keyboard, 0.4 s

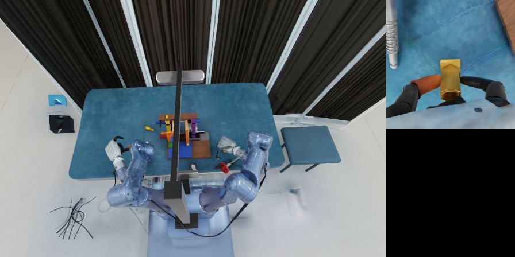R 199 1215 511, 12 98 18, -85 1 53, 23, tips 3 102 110, -8 123 134, -13 79 74, -29 85 66, -47 88 59. L -399 1076 491, 50 50 71, -71 -24 66, 50, tips 0 95 121, 14 141 136, 23 76 91, 36 82 75, 55 87 71. Camera 1265, -1 88 48, 100 1 0

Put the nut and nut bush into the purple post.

R> a6 r41 w9 k5 e5 j9 x23 L> z7
